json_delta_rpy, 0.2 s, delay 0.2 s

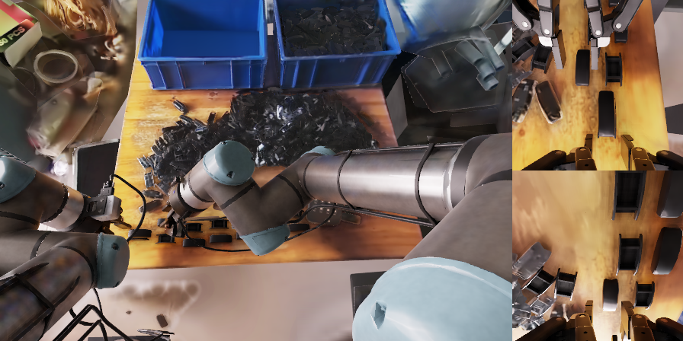R 324 251 31, 0 53 -85, -100 0 0, 34. L 289 350 17, 0 -26 -97, -100 0 0, 34. Camera 69 66 753, 46 -3 -89, -3 -100 2

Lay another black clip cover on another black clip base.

{"right": {"position": {"x": -0.6, "y": -0.6, "z": -3.1}}, "left": {"position": {"x": 0.1, "y": -3.9, "z": 0.1}, "rotation": {"roll": -0.6, "pitch": 0.0, "yaw": -0.4}}}
